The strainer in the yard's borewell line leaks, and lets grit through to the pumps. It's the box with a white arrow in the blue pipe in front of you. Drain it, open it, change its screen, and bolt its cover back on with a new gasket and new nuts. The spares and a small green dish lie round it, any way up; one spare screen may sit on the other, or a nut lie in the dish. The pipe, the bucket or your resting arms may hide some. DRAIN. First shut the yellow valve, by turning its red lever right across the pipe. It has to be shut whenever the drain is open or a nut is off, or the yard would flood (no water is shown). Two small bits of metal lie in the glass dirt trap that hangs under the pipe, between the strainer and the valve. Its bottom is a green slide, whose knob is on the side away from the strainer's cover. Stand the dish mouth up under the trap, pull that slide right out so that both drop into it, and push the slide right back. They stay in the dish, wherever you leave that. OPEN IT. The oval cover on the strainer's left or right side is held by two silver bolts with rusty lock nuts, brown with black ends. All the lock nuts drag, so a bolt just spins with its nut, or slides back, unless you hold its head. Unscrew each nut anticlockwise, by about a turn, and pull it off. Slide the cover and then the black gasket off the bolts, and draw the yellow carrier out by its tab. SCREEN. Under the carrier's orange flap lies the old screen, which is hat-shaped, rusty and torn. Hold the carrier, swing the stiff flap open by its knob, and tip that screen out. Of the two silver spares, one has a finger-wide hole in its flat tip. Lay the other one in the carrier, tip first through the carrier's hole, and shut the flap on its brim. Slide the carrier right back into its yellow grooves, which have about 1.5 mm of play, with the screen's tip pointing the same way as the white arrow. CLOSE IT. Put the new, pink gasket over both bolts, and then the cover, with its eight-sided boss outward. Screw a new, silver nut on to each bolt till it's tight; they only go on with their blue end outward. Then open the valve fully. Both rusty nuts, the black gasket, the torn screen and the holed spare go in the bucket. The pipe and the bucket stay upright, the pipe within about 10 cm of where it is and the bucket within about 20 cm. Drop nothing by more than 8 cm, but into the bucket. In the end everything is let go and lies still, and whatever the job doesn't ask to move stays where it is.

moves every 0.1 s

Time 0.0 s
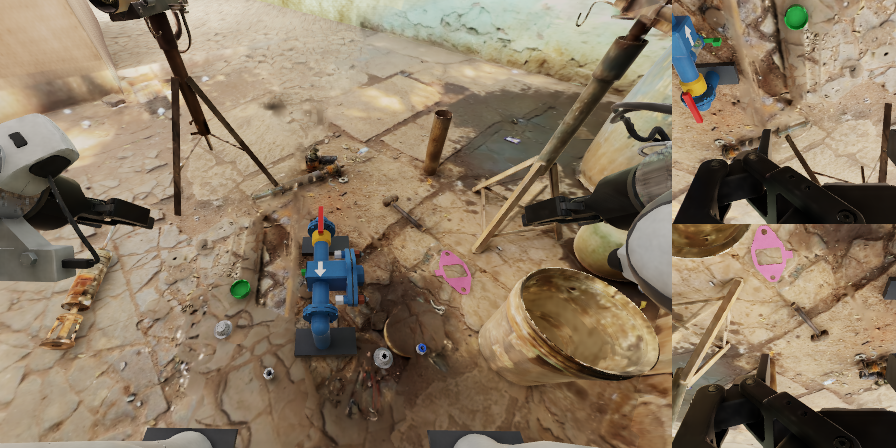C550 R592587323503587549400503501088e572543174 L408589324500589545400499503088e419542176

R498510503498496497488 L508508510499500500460
R497521506495492495488 L517516519498500500460
R495530509493488492492 L525522528497499500460
R497525510494490493500 L524519526497499499470
R497525512495489492500 L527520529497499499480
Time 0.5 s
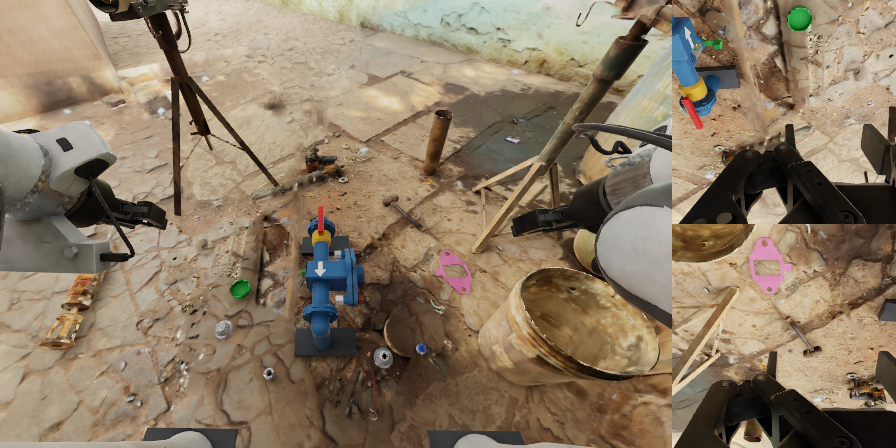C550 R591593323503590543400507493076e573540176 L412594328499590543400498503055e419538180

R498526513494488491500 L528520532497499498490
R497530513494486490500 L531521535497499498500
R498523511495489492500 L525514529497499498500
R497525511495489491500 L526515531497499498500
R497526512495488491500 L528515534497498498500
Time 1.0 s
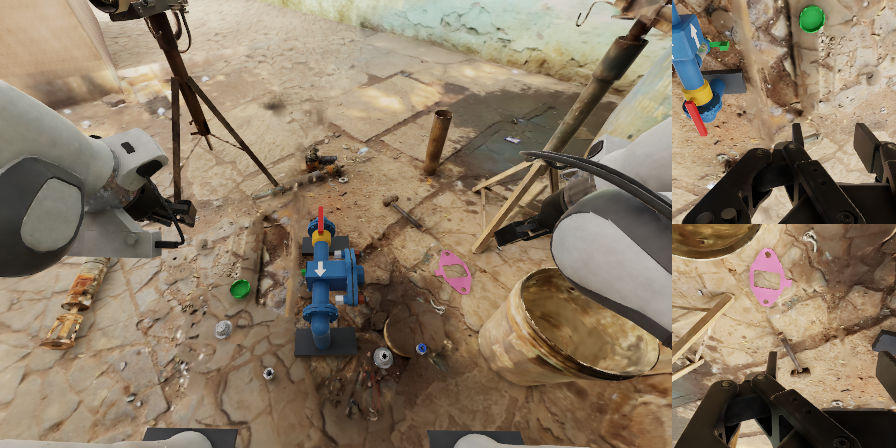C550 R589604327506593536403514478076e576533184 L421603337499592540400498503045e419528194

R496529513494486490500 L532518537496498498500
R497523511496489492500 L527514531497499498500
R497524512495488492500 L527516533497499498500
R497526512495487491500 L528517535497499498500
R496529513494486490500 L532520537497498498500
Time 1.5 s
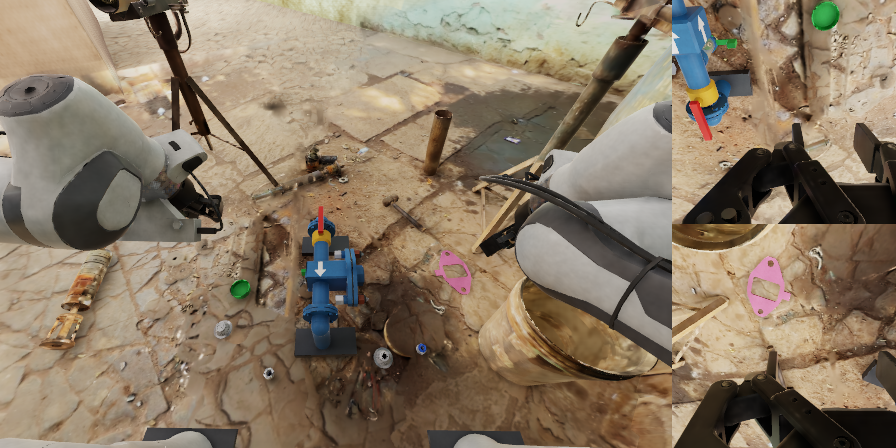C550 R588614329509595529409520464076e577527194 L429610347499593536400498502045e420521209

R497523511495489492500 L527515531497498498500
R496525511495488492500 L529517533497498498500
R495526512495486492500 L530518535497498498500
R494528513494485492500 L533520538497499498500
R495522512496488494500 L527516531
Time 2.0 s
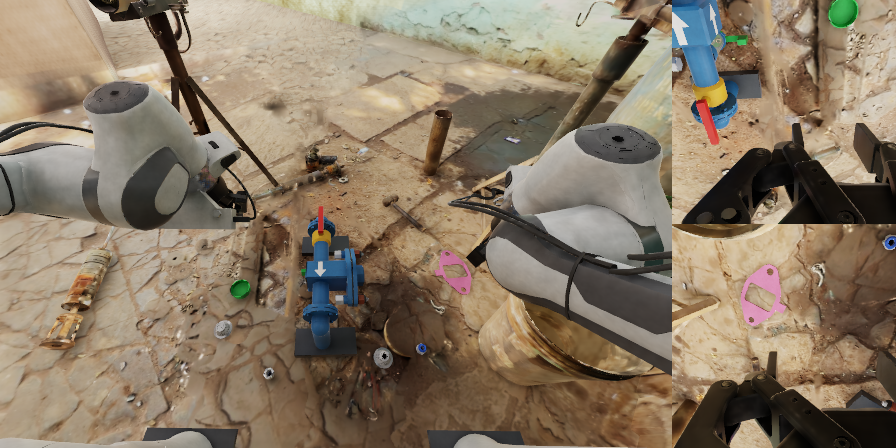C550 R586625331513596523417524450076e577522205 L437618356499595532400499502045e422517225

R494523512495487494500 L527517533498499499500
R494524513495486494500 L528518535498498499500
R492528513494484494500 L531520538497498499500
R493521512496487495500 L524516532
R492523512496487496500 L524518534
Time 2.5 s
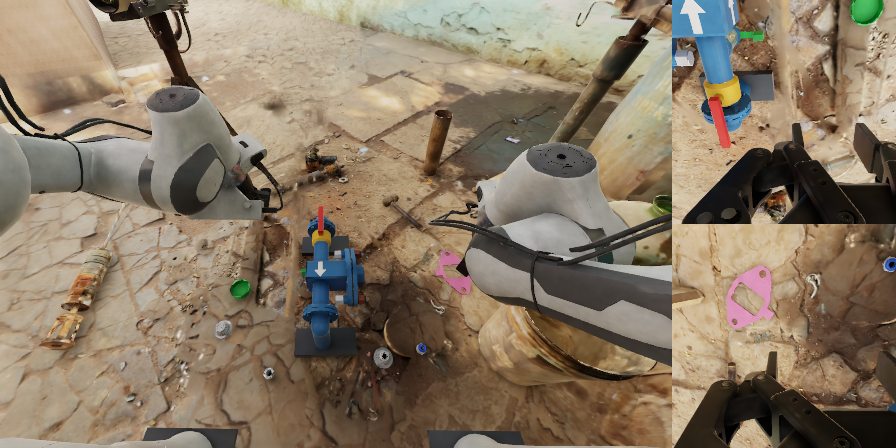C550 R583635333515597518427524436076e577518216 L446625365500596527400500501045e424516241

R491525512495485496500 L525519536498499500500
R490528512495483496500 L528521539498499500500
R492522511496487496500 L524516533
R491523511496486497500 L525518534498499501500
R489525511496485498500 L526519536498499501500
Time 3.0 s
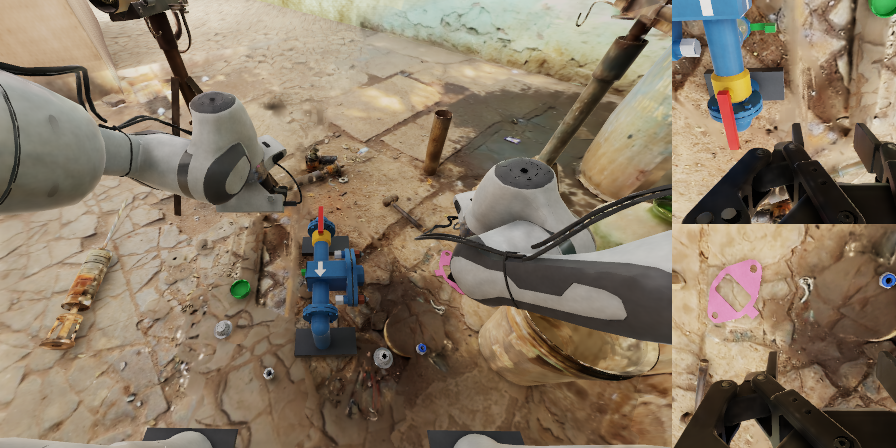C550 R580645334516598514439521424076e577516228 L454633374500597524400500500045e426519256

R487528511495483498500 L530521538497499501500
R490522510496486498500 L524517531
R489523509496486499500 L525519532497499500500
R488524509496485499500 L525519533497498501500
R486528508495483500500 L528521536496498501500
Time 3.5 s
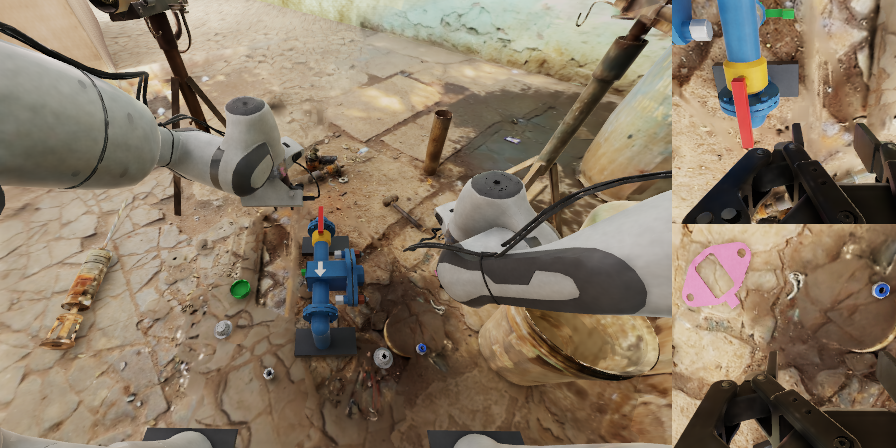C550 R575655334515598510453516413076e576516239 L462640384501598521400501500045e428524270

R489521508497487500500 L523516529497499501500
R488523507496486501500 L524518531497499501500
R487524507496485502500 L524519533496499502500
R484527506495483503500 L527521536496499502500
R487521506496488503500 L522516531497499502500
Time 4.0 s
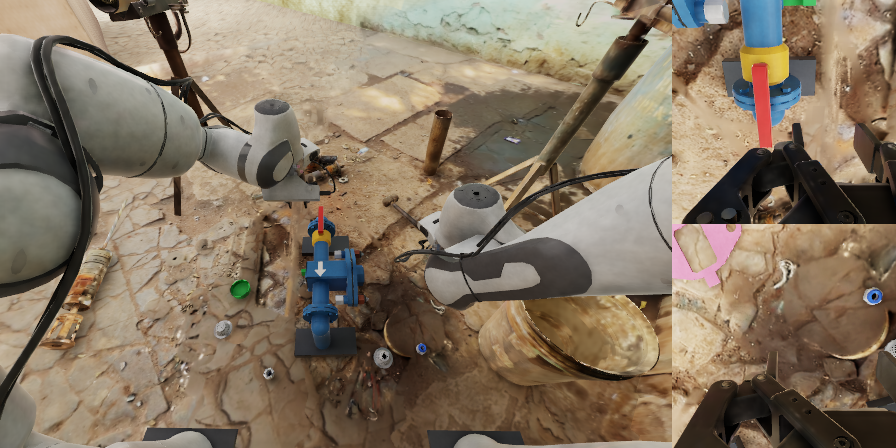C550 R570664334513599505469509405076e575518250 L471648393501599517400502499045e431532283

R486522505496488503500 L523518532497498501500
R485524505496486504500 L523519534497498502500
R482527504496484505500 L526521537497498502500
R486521504497488504500 L521516532498499502500
R485522503497488504500 L522519533498499502500
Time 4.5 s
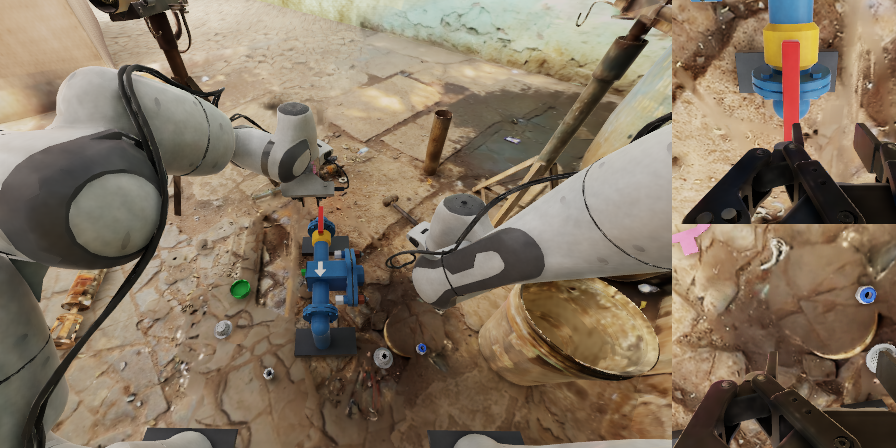C550 R566674333508600500485502401076e573520260 L480656401502599513400502499045e435542294

R483523502497486504500 L522520535497499502500
R481526501497484505500 L525522539497498502500
R484520502498488504500 L520517533498498502500
R483525499497486506500 L514511525
R482530496496483507500 L507504516
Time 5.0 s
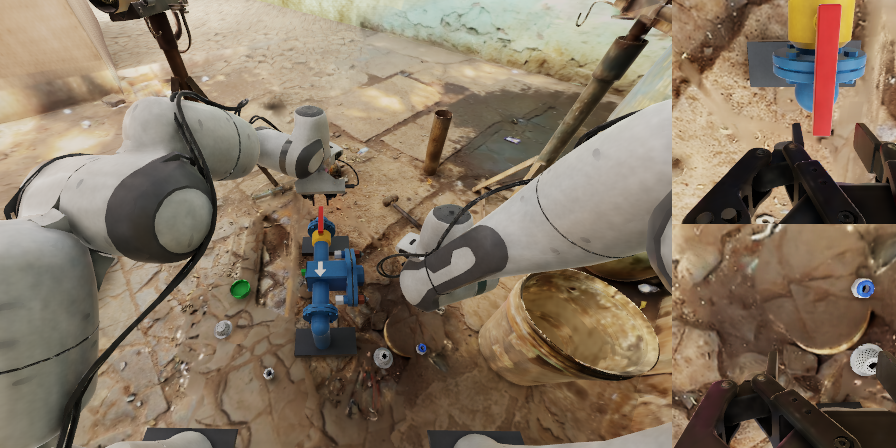C550 R560682330504600496502496400076e571524269 L487663410502600510400502498045e439554302

R485526498497485506500 L502498511
R485529495497483507500 L499495508
R483532492497481509500 L499495506
R486525494498485508500 L500497504
R485527490498484509500 L501499502
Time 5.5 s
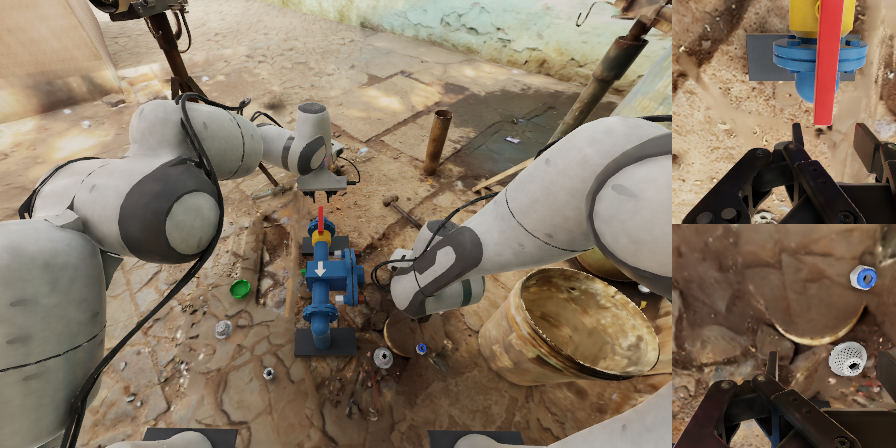C550 R555693325498599490524490403076e572530279 L487662412501600510400501497045e440556303

R484529487498482510500
R486523490499485509500 L499502500
R485525485499485511500 L499502500
R485526481499483512500
R487521484499486510500
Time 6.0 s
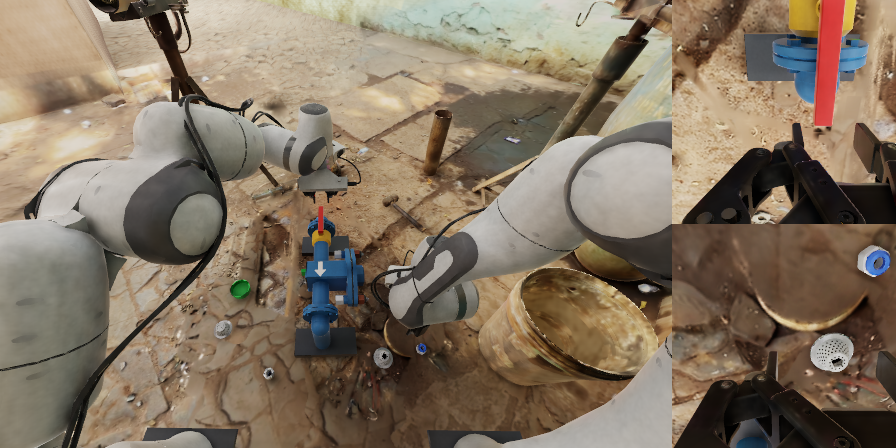C550 R549703317489598484544490411076e577536288 L487662412500600510400500497045e441556303

R488522481499485511500
R488521481500485511500
R488519481501485511500
R491514487501489508500
R492511489501490507500
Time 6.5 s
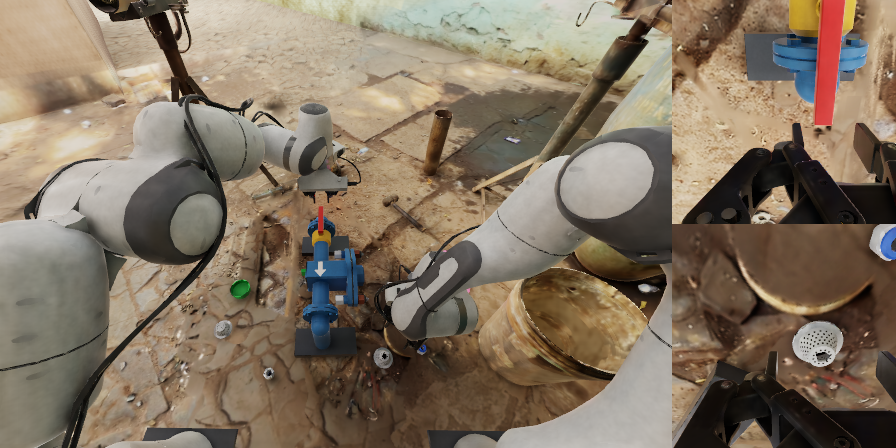C550 R546711309482596479559493419076e584544295 L487662412500600510400500497045e441556303

R492509491501491507500
R492507493502492506500
R493507495502493506500
R494506496502494505500
R495505497501494505500
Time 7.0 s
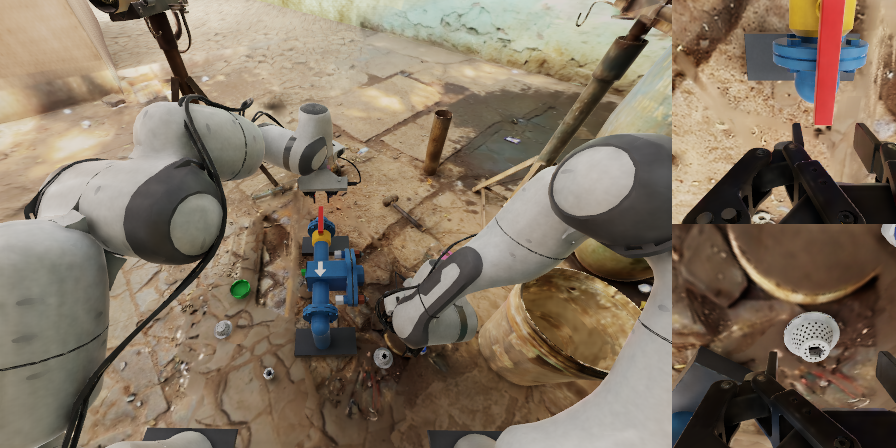C550 R544714305479595476565496425076e587548298 L487662412500600510400500497045e441556303

R495504498501494505500
R495504499502494505500
R496503499502495505500
R496502501502497504500
R497500503502498503500
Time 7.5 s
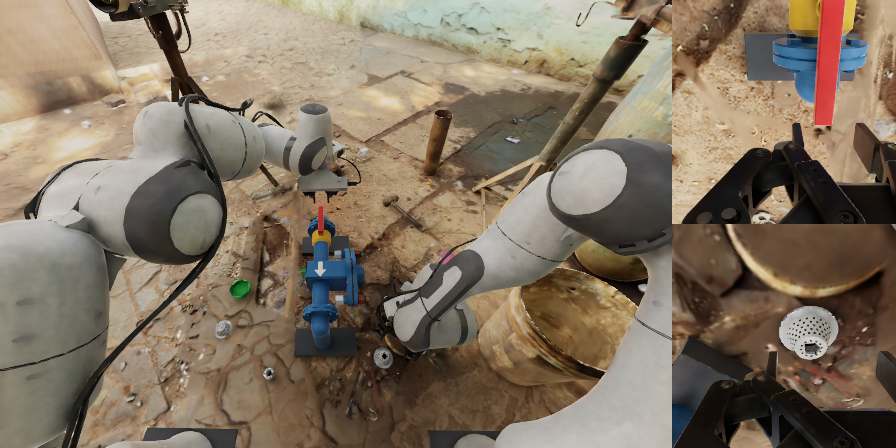C550 R543716303477594474569497428076e589551300 L487662412500600510400500497045e441556303

R498499505502498502500
R498498505502498502500
R498498505502498502500
R498498505502499502500
R499498504
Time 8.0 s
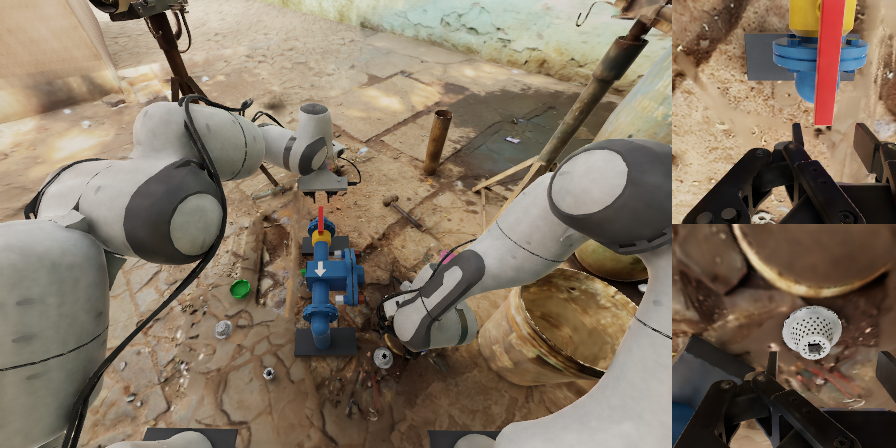C550 R542716303476594475570499428076e589551300 L487662412500600510400500497045e441556303

R500499503
hold
hold
hold
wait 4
L497515501
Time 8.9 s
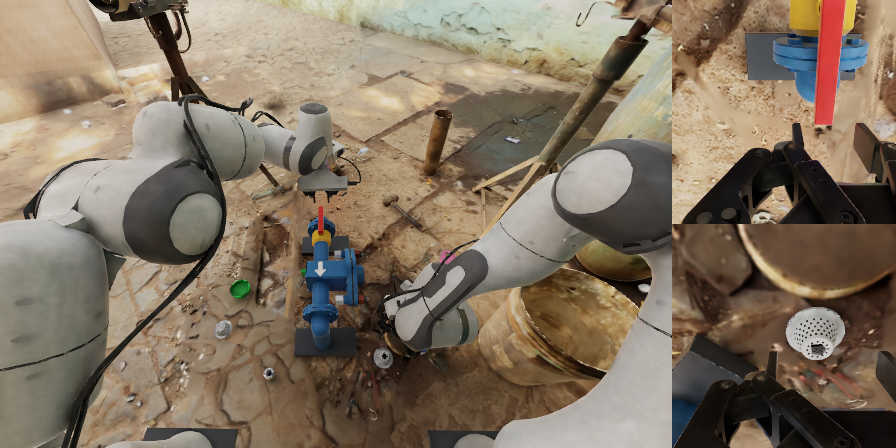C550 R542716304475594476570500429076e591552300 L487662412500600510400500497045e441557303

L495529502
L495529502
L496537503
L498540504
L499531504
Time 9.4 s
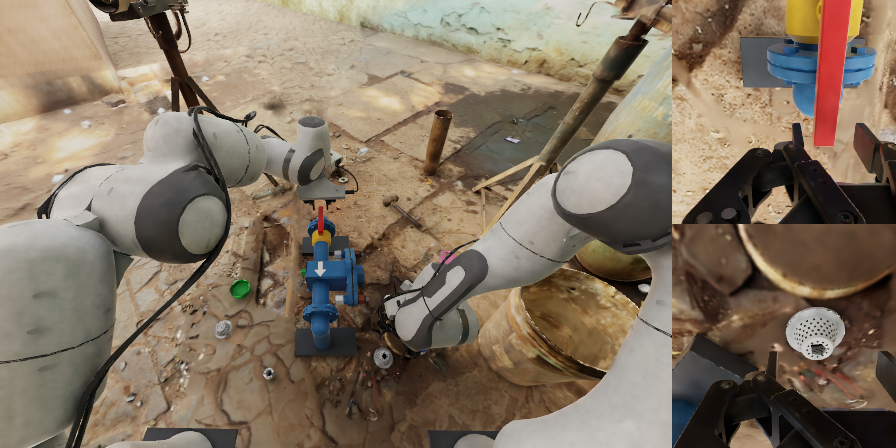C550 R542716304475594476570500428076e591552300 L486672411501600509400501496045e440560305

L499521505
L499511505
L498505506
L498503506
L498503506
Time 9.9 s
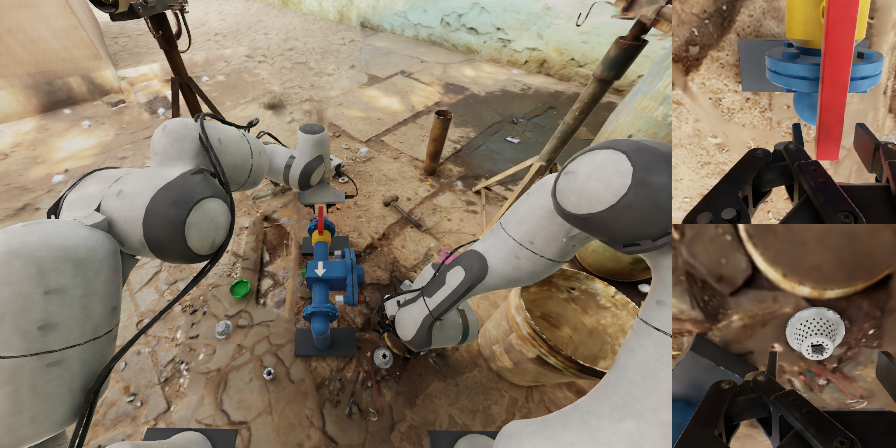C550 R542716304475594476570500429076e591552300 L485675411501600509400501496045e441561306

L499503506501500502460
L500503505501500502460
L502504503500500501460
L503503502500500501468
L501502501500500500478
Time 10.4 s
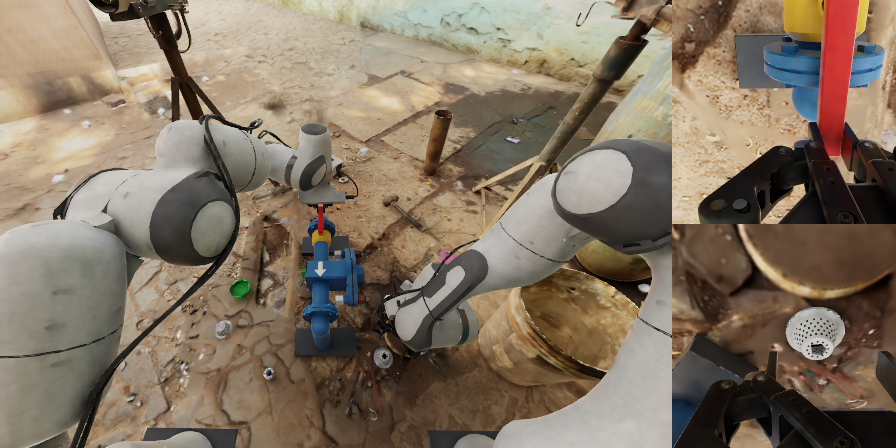C550 R542716304475594476570500429076e591552300 L486675412500599510400500497019e442562306

L499502501500499500481
L499502501500499500481
L499502501500499500481
L499502501
L499502501
L499502501
L499502501
L493502500500492500490
L487502500500485500490
L481502498500479500490
L477502497500476500490
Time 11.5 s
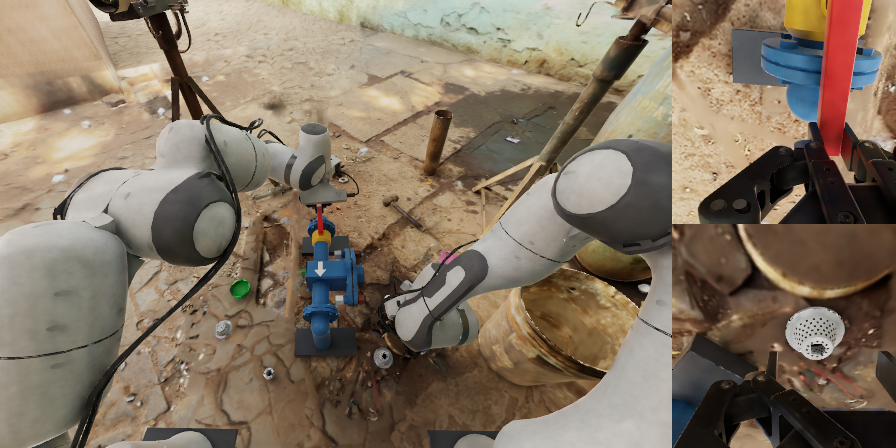C550 R542716304475594476570500429076e591552300 L483675412497599510401499486019e442562306

L475502495500475499490
L474502493500474499490
L473502491500473498490
L473502489501473498490
L473502487501473499490
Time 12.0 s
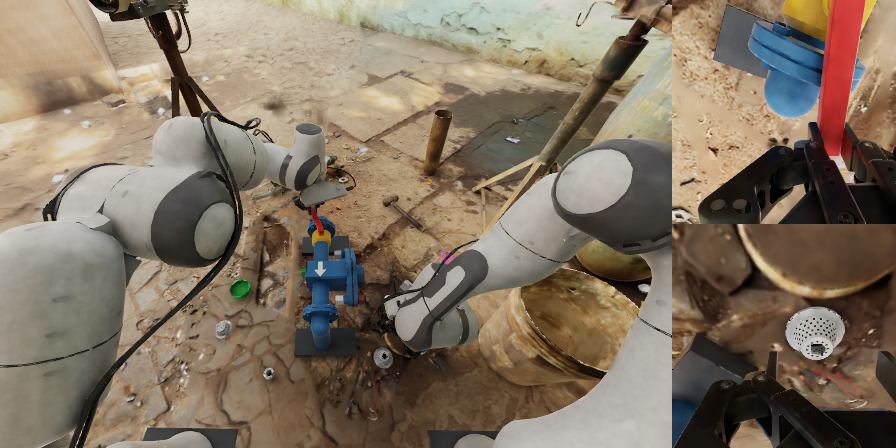C550 R542716304475594476570500428076e591552300 L478675411495600508408498461019e443560305

L473502485501473499490
L474502483501473499490
L474502481501473498490
L475502479501473498490
L476502477501473498490
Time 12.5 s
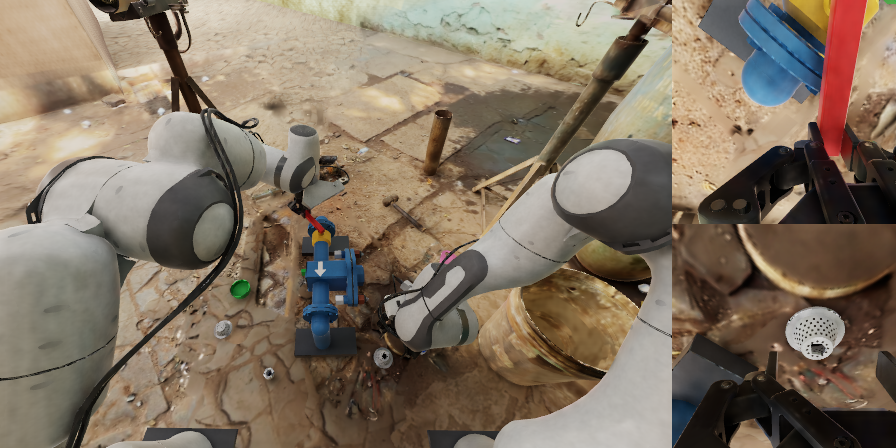C550 R542716304475594476570500428076e590552300 L471675407492599507426498433020e443556302

L477502475501472498490
L478502473501472498490
L480502471501472498490
L481502469500472498490
L483502468500472498490
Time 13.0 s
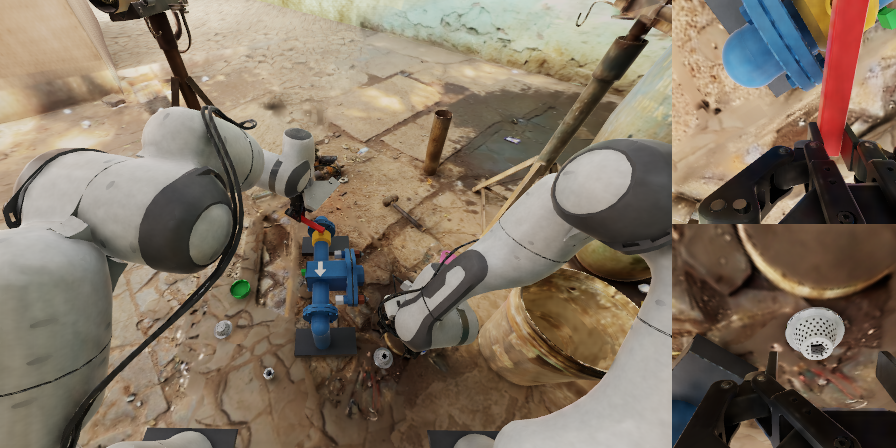C550 R542716304475594476570500428076e590551300 L467675402490599505450499414020e445552299

L485502466500473498490
L487502465500473498490
L489502463500472498490
L491502463499473498490
L493502464499476498490
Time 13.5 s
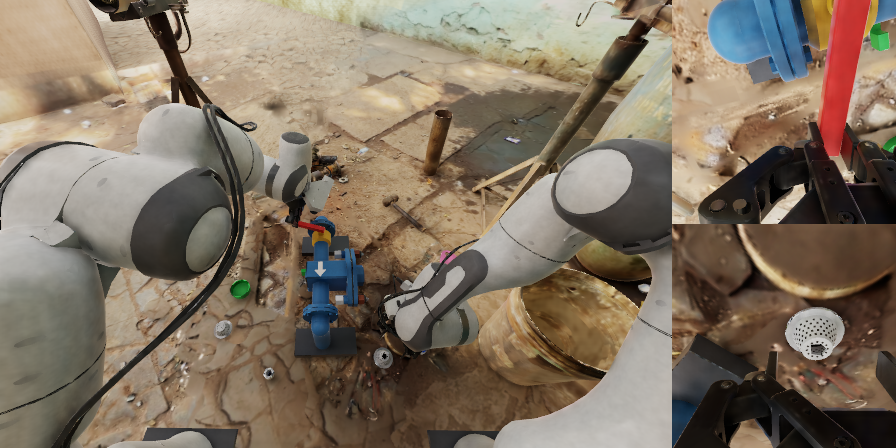C550 R542716304475594476570500428076e590551300 L464675396488599503477500403020e446549296

L495502466499479497490
L496502470499485497490
L498502471499486497490
L499502471498486497490
L499502469498485497490
